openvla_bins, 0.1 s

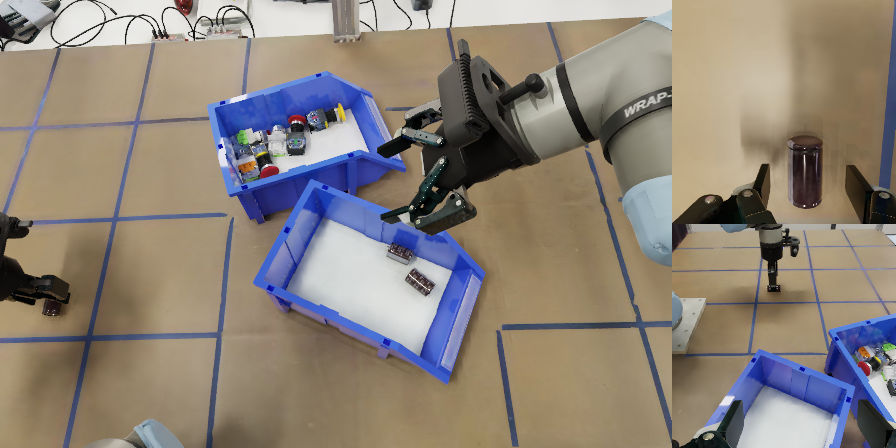R 56 -46 513, -73 28 62, -1 -91 41, 87. L -520 135 777, 6 41 91, 100 -4 -4, 61. Camera 766, -5 -41 -91

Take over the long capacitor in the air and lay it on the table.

128 128 128 128 128 128 255 127 121 113 128 128 128 175
